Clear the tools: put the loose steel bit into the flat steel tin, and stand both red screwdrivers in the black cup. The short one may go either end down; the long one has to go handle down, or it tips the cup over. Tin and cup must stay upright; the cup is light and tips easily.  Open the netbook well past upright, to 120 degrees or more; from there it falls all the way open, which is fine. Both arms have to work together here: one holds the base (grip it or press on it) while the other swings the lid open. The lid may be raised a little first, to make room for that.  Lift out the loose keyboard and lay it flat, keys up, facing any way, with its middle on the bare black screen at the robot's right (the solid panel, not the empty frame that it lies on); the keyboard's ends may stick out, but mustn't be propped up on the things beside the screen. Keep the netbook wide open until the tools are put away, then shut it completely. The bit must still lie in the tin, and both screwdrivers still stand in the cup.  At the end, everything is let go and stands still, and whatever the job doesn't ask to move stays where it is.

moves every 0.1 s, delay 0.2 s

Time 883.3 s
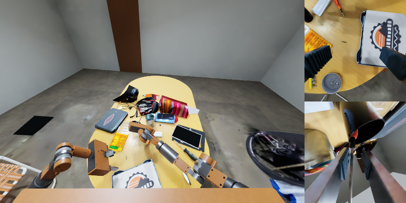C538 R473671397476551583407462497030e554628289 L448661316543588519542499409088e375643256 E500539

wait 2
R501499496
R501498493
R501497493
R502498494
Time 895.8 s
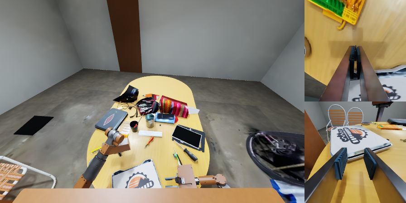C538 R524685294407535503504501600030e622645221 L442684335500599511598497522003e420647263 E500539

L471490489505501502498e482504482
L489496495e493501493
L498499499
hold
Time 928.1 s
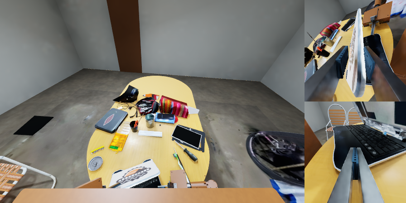C538 R513692290406534503504500600000e614647218 L464652284568552552532543416026e359621190 E500539

L496492512496501499500e460498566
L496492512497501499500
L497494508
L497495509498501500500
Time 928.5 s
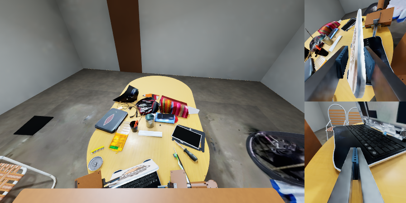C538 R513692290406534503504500600000e614647218 L463649289570553548532537413026e345621213 E500539

L496495511496501499500
L495494514497501499500e483486541
L495494513496500499500
L495494513496500499500
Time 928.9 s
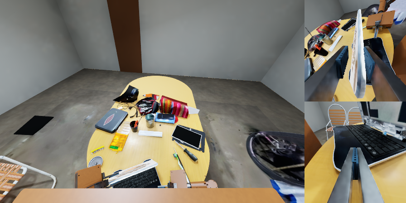C538 R513692290406534503504500600000e614647218 L461647293571554545532533411026e337617230 E500539

L495494514497500499500
L496496510
L497496509497500499500
L496497511495500498500
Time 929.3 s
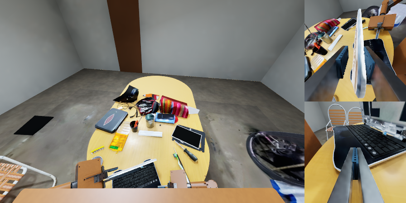C538 R513692290406534503504500600000e614647218 L460645298572555543533528410026e332611242 E500539

L495496515497500499500
L494496514497500499500e497493508
L495496514496500499500e497495505
L495496514496500499500
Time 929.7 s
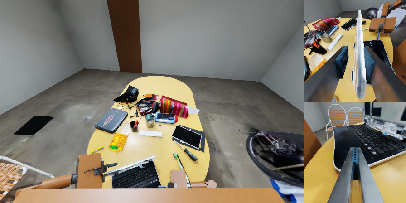C538 R513692290406534503504500600000e614647218 L458644303573556539533521408026e329607248 E500539

L497496510
L496498511497500500500e500498505
L496500512495499500500e501499508
L496498515495499500500
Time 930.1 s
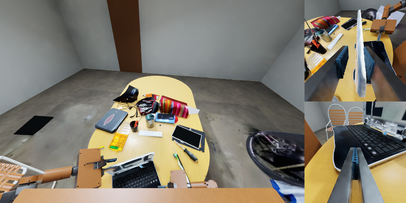C538 R513692290406534503504500600000e614647218 L456643306574558535533514407026e328604253 E500539

L495499514495500501500
L494498515496500501500e500495513
L495498515496500501500e502499510
L497498511497499501500
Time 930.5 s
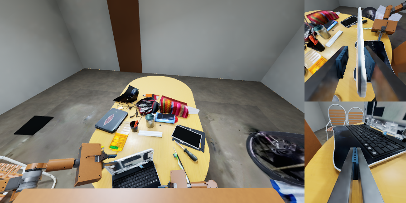C538 R513692290406534504504500600000e614647218 L454643312573561530533507406026e328601259 E500539

L497499511497500501500
L496501512495500500500
L495500515496500501500e502498511
L495501515496500501500e504502509
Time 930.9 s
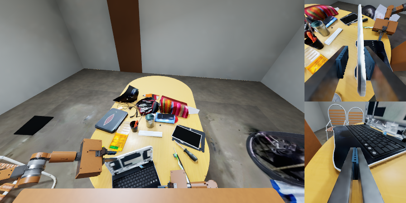C538 R513692290406534503504500600000e614647218 L453643316573563526534501406026e328599263 E500539

L497500515495500500500
L495501515495500501500
L496500511e504503506
L497501510497500501500e505507504
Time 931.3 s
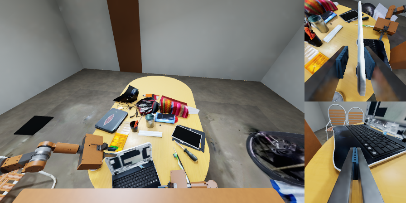C538 R513692290406534503504500600000e614647218 L451644322572566521533494406025e329597268 E500539

L498503511495500500500
L496503515495500501500
L495503514495500501500
L496503514495500501500e506504509
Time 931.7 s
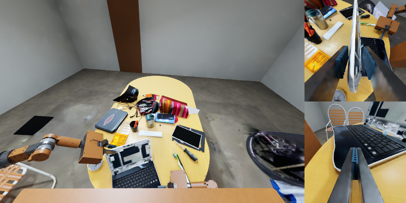C538 R513692290406534503504500600000e614647218 L449645326571569516533488406025e330597272 E500539

L496504514495500501500e508507508
L499501510
L497503509497500500500
L496506510495501501500
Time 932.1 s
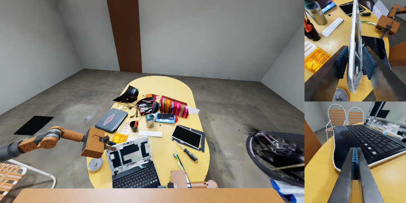C538 R513692290406534503504500600000e614647218 L448647331570570512534482407025e333597277 E500539

L496506513495501501500
L497505513495500500500e509507509
L497506513495500500500e510508509
L497506512495501501500
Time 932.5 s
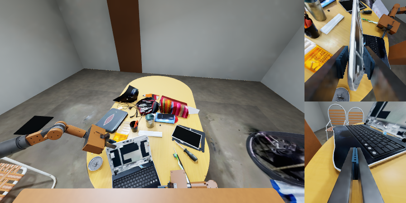C538 R513692290406534503504500600000e614647218 L446650335569572506533476409025e335597281 E500539

L498503509497501501500
L498502509497500499509
L496504511496500499509
L495505514496500499500
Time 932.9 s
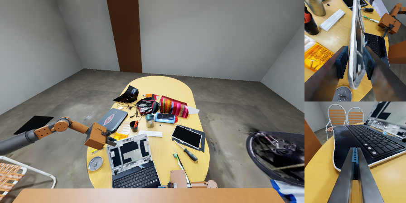C538 R513692290406534503504500600000e614647218 L445652339570572500532469410030e338598284 E500539

L497504513497500499500
L497504511497500499500
L497503510497500499500
L497503509497500500500
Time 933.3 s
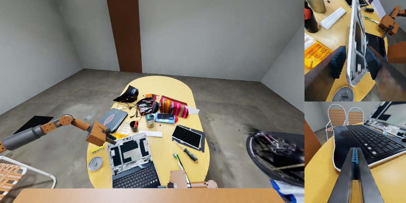C538 R513692290406534503504500600000e614647218 L443654344570571496531464412034e340599287 E500539

L498499508
L499496507
L498495506499500499500
L498496506
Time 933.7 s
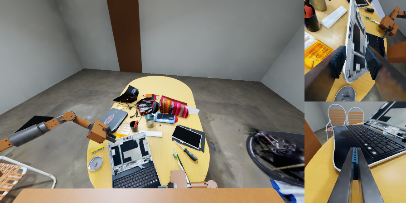C538 R513692290406534503504500600000e614647218 L442654347570571494531462413034e342599290 E500539

L499497505
L499497504
L498497504
L499497504
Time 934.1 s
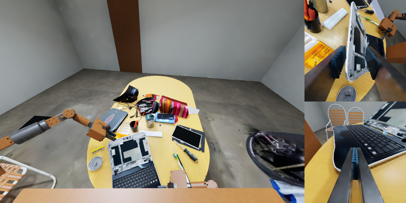C538 R513692290406534503504500600000e614647218 L441653349571570493531461413034e343599291 E500539

L499497503499500500500
L499498503
L499498503
L500498503
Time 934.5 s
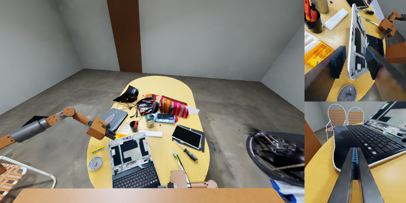C538 R513692290406534503504500600000e614647218 L441652351571570493531460414034e343598292 E500539

L500498503
L499497503499500499500
L499497503
L499498503
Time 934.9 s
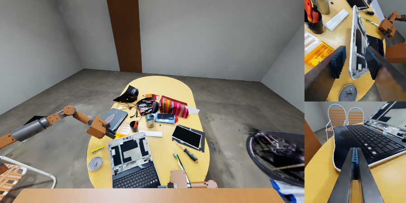C538 R513692290406534503504500600000e614647218 L440651352571570492531459414034e343598293 E500539

L499498502
L499498503
L500498503
hold
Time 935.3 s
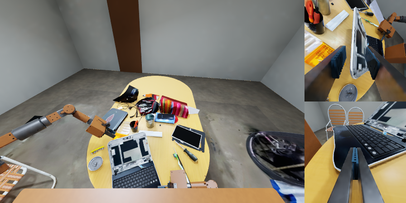C538 R513692290406534503504500600000e614647218 L440650353571570492531459414034e344597293 E500539

hold
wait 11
L502502494e500505497
L507505482502501501500e500515487
L511507469504502502500e500526477
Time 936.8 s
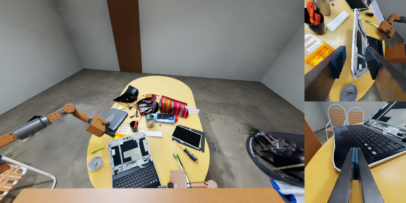C538 R513692290406534504504500600000e614647218 L440649353572569493531460414034e344599292 E500539

L512505464506501502500e500531470
L509501469506499502500e500527470
L505500479504499501500e500518479
L502500491e500508491
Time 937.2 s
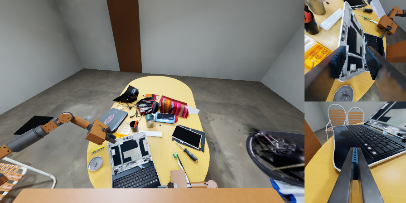C538 R513692290406534504504500600000e614647218 L444651340569573498531468411034e344607284 E500539

L501501498
hold
hold
hold
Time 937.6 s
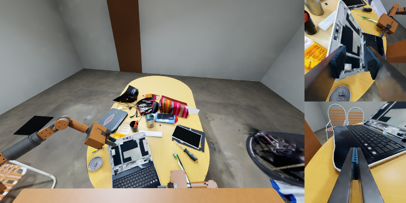C538 R513692290406534504504500600000e614647218 L445651338569572499531469410034e345612279 E500539

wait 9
L501503497e501504497
L507512490502502500500e507514491
L515524481504504500500e514527482
L523533471505506499500e521538471
L527537463506506498500e528544459
L528538458507505498500e533547446
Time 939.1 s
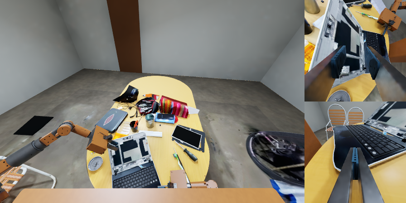C538 R513692290406534504504500600000e614647218 L450660332569573500527475407034e350621271 E500539

L527536454508503499500e537545435
L524532453508500499500e540539426
L518527453507498500500e542530420
L510523456506496502500e542520420
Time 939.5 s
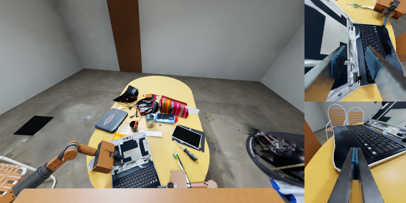C538 R513692290406534504504500600000e614647218 L460675315569572507522487403034e365637247 E500539

L504519459505495503500e540510423
L498515463503494504500e536501430
L493512468501494504500e531496441
L493509476500495503500e523494456
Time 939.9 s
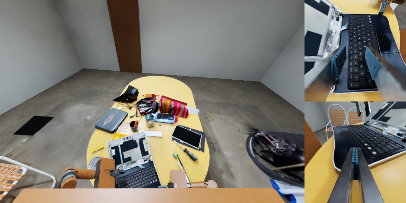C538 R513692290406534503504500600000e614647218 L461683299564574518529498404034e380644218 E500539

L495505486500497502500e514495474
L498502494e505498490
hold
hold
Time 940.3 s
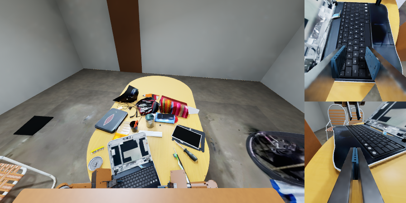C539 R512698287406534504504500600000e613653216 L458691289561576521534499406034e386648201 E500539

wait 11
L500505501500500500466
L499511502500501500466
L498514502500501500476
L498512502500500501488
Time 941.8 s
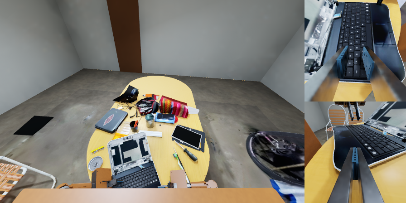C539 R512698287406534504504500600000e613653216 L458693290561576521533499406012e386648201 E500539

L499509501
L500507500
L499506499
L499504499
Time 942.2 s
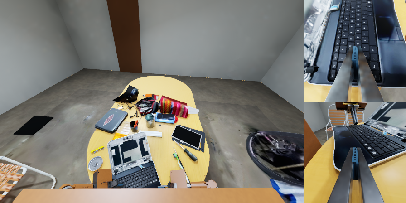C539 R512698287406534504504500600000e613653216 L457697291561577521533500406000e385648201 E500539

L499503500
L499503500
L499503499
L499503499
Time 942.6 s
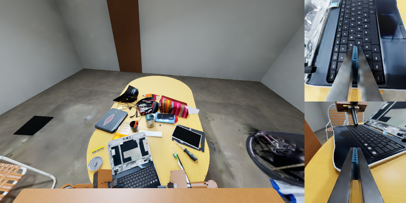C539 R512698287406534504504500600000e613653216 L457699291561577521533500406000e385648201 E500539

L494502498
L489501496
L486500495
L486501495e482492496
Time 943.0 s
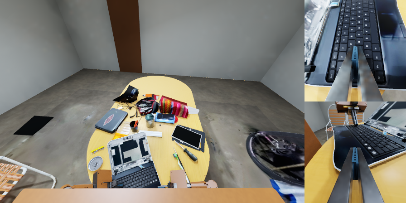C539 R512698287406534504504500600000e613653216 L456699290561576522534499406000e383647200 E500539

L487501495
L488501495
L489501496
L491500496
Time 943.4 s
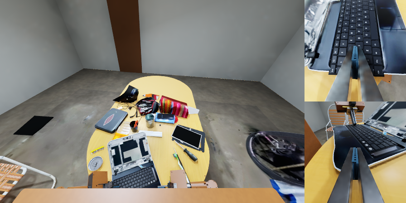C539 R512698287406534504504500600000e613653216 L450699288562576522534499406000e377644199 E500539

L491501496
L492501497
L493501497
L494500497
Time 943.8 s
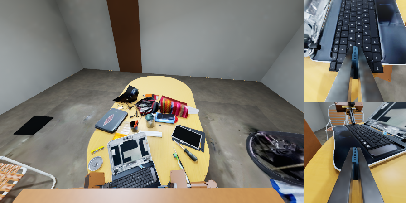C539 R512698287406534504504500600000e613653216 L447699287561576522534499406000e373642197 E500539

L494500498
L495501498
L496501498
L496501498
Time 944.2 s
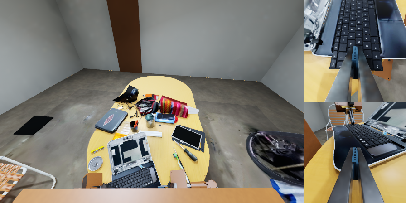C539 R512698287406534504504500600000e613653216 L445699286561576522534500406000e371641197 E500539

L496501498
L496502498
L497502499
L497502499
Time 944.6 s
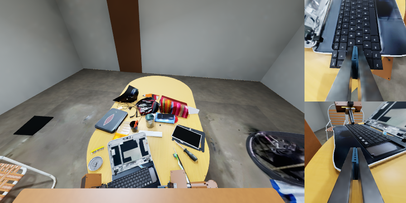C539 R512698287406534504504500600000e613653216 L443699286562576522534500406000e370640196 E500539

L496502498
L496502498
L496502498
L496502498
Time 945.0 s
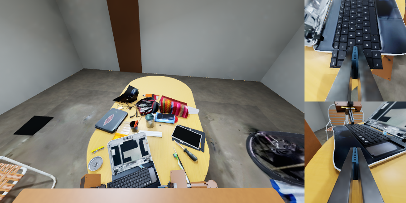C539 R512698287406534504504500600000e613653216 L443699286562576522534500406000e369639196 E500539

L496502498
L496502498
L496502498
L498501499
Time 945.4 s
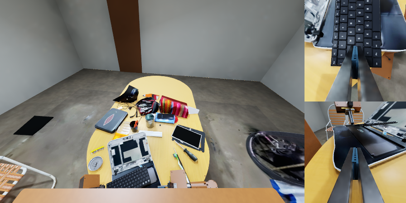C539 R512698287406534504504500600000e613653216 L441700285561576522534500406000e368638195 E500539

hold
hold
hold
hold
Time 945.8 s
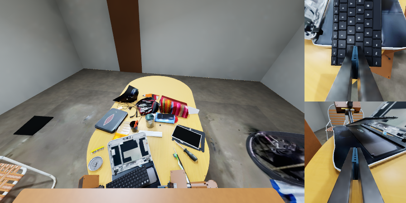C539 R512698287406534504504500600000e613653216 L440700285561576521534500406000e367638195 E500539

R501502500
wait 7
R501495500
R500489501
R500489502
R498489504493504502540
R497489505486508504540
R497488505483508504540
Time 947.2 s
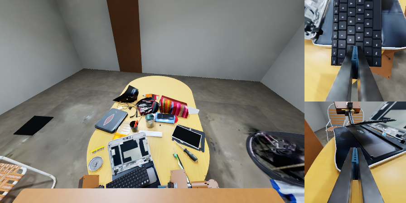C539 R512695288406535504507506600007e614653215 L440700285561576521534500406000e367638195 E500539

R496488505483508504540
R496489506484509503540
R495489506484509503540
R494489506483509504529
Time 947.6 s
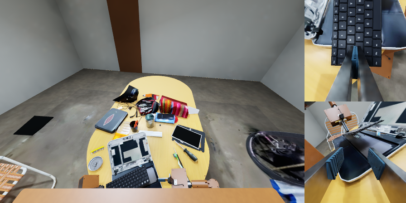C539 R511690290405531508518531593057e612653214 L440700285561576521534500406000e367638195 E500539

R493490507483509504517
R492492507484508504505
R491493507484508504500
R491494508483509503500
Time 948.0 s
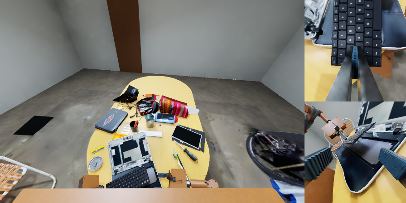C539 R508686293405528513527555579086e608653212 L440700285561576521534500406000e367638195 E500539

R490494508483509503500
R490494507484508504500
R490494507484508504500
R490495508483509504500
